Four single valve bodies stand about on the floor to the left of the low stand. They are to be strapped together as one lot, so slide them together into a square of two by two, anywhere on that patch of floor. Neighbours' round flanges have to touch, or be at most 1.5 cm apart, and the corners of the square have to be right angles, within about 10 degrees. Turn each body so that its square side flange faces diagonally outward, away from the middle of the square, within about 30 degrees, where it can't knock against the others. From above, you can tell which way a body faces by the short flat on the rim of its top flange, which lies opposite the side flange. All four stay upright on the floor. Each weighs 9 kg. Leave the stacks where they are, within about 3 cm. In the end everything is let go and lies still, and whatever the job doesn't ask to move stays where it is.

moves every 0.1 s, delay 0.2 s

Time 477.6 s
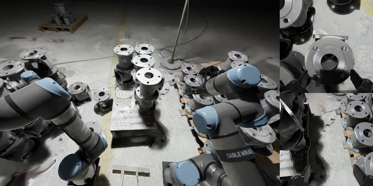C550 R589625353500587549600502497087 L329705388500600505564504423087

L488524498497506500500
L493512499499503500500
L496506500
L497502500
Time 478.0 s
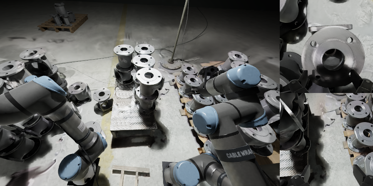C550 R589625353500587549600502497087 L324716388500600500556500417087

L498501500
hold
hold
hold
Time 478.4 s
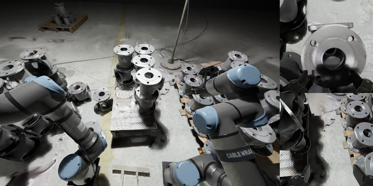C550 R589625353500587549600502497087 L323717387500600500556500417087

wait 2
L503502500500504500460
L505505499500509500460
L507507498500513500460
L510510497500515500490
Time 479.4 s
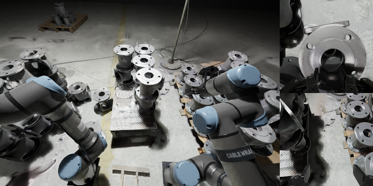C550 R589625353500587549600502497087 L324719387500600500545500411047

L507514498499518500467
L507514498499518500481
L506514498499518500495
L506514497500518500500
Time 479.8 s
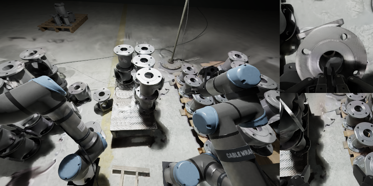C550 R589625353500587549600502497087 L326722387500600500531500405009

L505514498500517500500
L504514498500516500500
L503513499500514500500
L502513499500513500500
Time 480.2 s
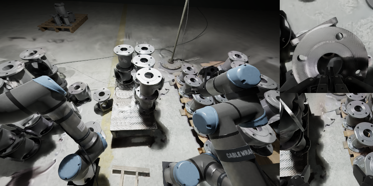C550 R589625353500587549600502497087 L327725386500600500517500401007

L502512499500511500500
L502511499500510500500
L502510499499509500500
L502509499499509500500
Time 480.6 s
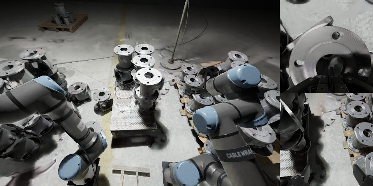C550 R589625353500587549600502497087 L327728386500600501506501400007

L502509499499508500500
L502508499499507500500
L502508499500506500500
L501507499500506500500
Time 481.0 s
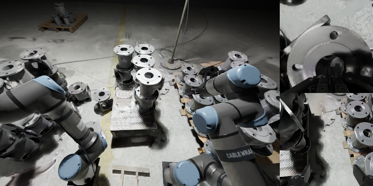C550 R589625353500587549600502497087 L327730386500600500499500400007

L501507499500505500500
L501506499500505500500
L501505499500504499500
L501505499500504499500
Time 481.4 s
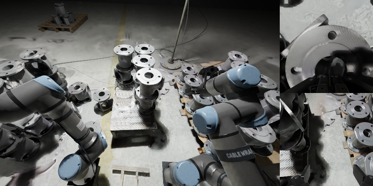C550 R589625353500587549600502497087 L327731386499600500494500400007

L502505499500504499500
L501505499499504500500
L501505499499504500500
L501505499499504500500
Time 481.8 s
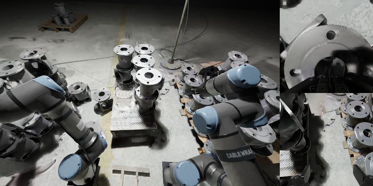C550 R589625353500587549600502497087 L327732386500600501490501400007

L501505499500505500500
L501505499500505500500
L501505499500504500500
L502504499
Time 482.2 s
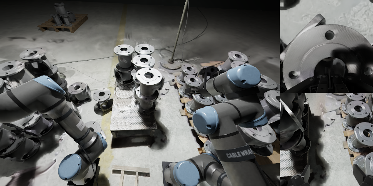C550 R589625353500587549600502497087 L327733386500600500487500401007

L502503499
L502502499
L502502499
L501502499
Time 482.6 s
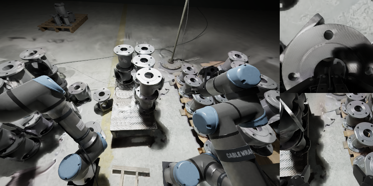C550 R589625353500587549600502497087 L327734386500600500484500401007

hold
hold
hold
hold
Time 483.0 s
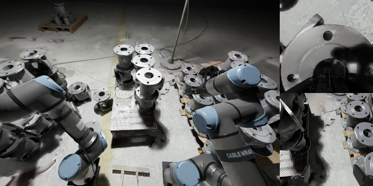C550 R589625353500587549600502497087 L327735386500600500484500401007

hold
L501499499500492500514
L502499498500483500514
L502499495500475500519
L501499494500470500519
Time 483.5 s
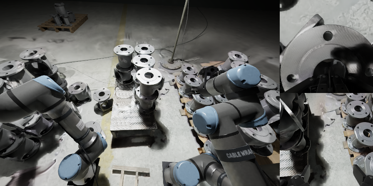C550 R589625353500587549600502497087 L327735386500600500486500401007

L500498491500467500517
L499498488500466500512
L499497486500465500509
L499497485500465500507
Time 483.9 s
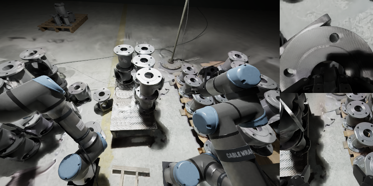C550 R589625353500587549600502497087 L328735384500600500509500400025

L499498481499464500500
L500498481499464500500
L500498481500464500500
L500499481500464500500
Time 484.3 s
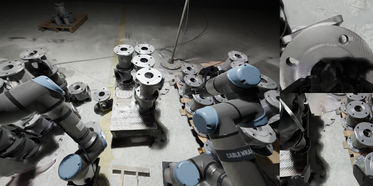C550 R589625353500587549600502497087 L327734382500600501537501407032

L499499481500465500500
L499500481499465500500
L499500481499465499500
L499501480499465499500
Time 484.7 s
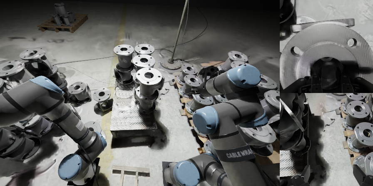C550 R589625353500587549600502497087 L327734378500600501563501422032

L499501480499464499500
L500501480499464499500
L500501480500462500500
L501502476500454500500
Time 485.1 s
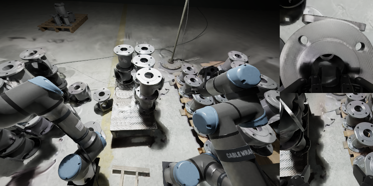C550 R589625353500587549600502497087 L327734375500600501579500439032

L500501473499453499500
L501500476499457499500
L501499474500452499500
L502500472499451500500
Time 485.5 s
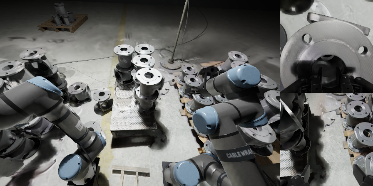C550 R589625353500587549600502497087 L327734372500600501591500460032

L502500475499455500500
L503500478499460500500
L503500480499462500500
L504501481499463499500
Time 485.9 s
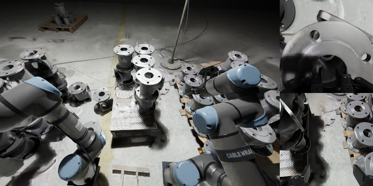C550 R589625353500587549600502497087 L327734366500600501600500498031

L505501481500464499500
L505501482500464499500
L506501482500464500500
L507500481500461500500
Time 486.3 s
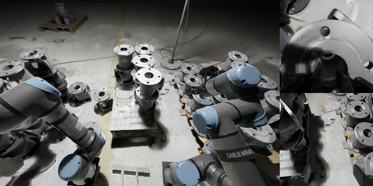C550 R589625353500587549600502497087 L327734363500600501596500527032

L510501477500452500500
L511501475499451499500
L512501479499456499500
L515501479500451499500
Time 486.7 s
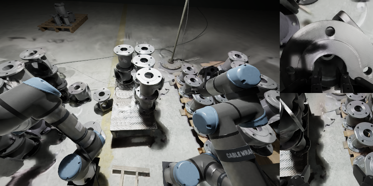C550 R589625353500587549600502497087 L328734360500600501588500547032

L517502478499449499500
L518501481499449499500
L523500480499440499500
L526500480499438499500
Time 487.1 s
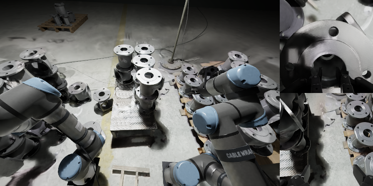C550 R589625353500587549600502497087 L329734359499600501579500561032

L525501487499445499500
L522501495500453499500
L519501501500459499500
L518501505500462499500
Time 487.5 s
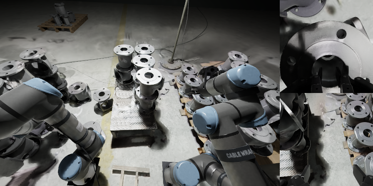C550 R589625353500587549600502497087 L334735354499600500541500591031

L517501508501464499500
L516500511501464499500
L515499513501465500500
L514498514501465500500
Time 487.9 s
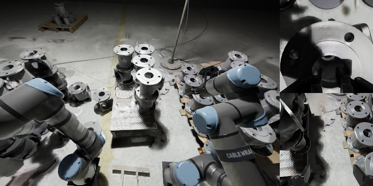C550 R589625353500587549600502497087 L338735355500600500509500600032

L513498515501465500500
L511497516501465500500
L510497517501465500500
L509498517501465500500
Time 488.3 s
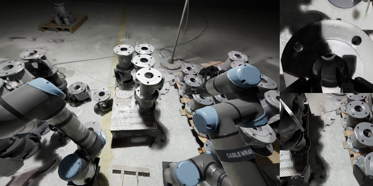C550 R589625353500587549600502497087 L341735357500600500479500598032

L507498518501465500500
L506499519501465500500
L505499519501465500500
L505500520501465500500
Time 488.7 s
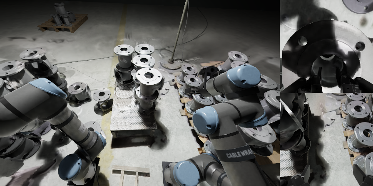C550 R589625353500587549600502497087 L343735360500600500451500587032

L503499519501465500500
L502499521501461500500
L502499525501452500500
L502499529501451500500
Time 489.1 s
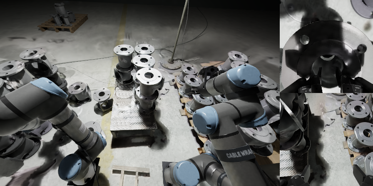C550 R589625353500587549600502497087 L344735362500600499437500577032

L500499527501455500500
L498499527501452501500
L498498532501442501500
L497498535501440501500
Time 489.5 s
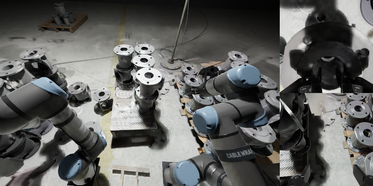C550 R589625353500587549600502497087 L345735364500600499422501563032

L496495533502444501500
L495495535501439501500
L494494537502439501500
L493494535502442501500
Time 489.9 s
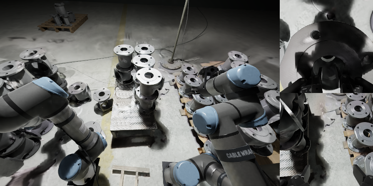C550 R589625353500587549600502497087 L345736367500600498407501538031

L493493535501440501500
L492494538502437501500
L491494536502444502500
L493495527502459501500
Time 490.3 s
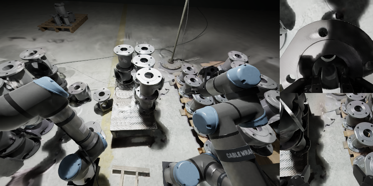C550 R589625353500587549600502497087 L345735370501600498401501512032

L492496527501456501500
L491495528502457501500
L492495526502463501500
L491496525502462501500
